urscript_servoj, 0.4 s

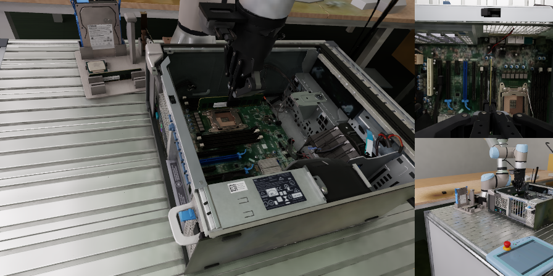R joints 64 -101 125 -114 -91 -117, 397 -49 159, 0 0 -100, -100 0 0, 3. Camera 730 -263 476, -58 32 -75, 29 94 17
servoj([1.1136, -1.7630, 2.1816, -1.9852, -1.5851, -2.0411])
rq_move(247)

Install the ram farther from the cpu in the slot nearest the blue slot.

servoj([1.1880, -1.5800, 2.3028, -2.2804, -1.5772, -1.9604])
rq_move(255)
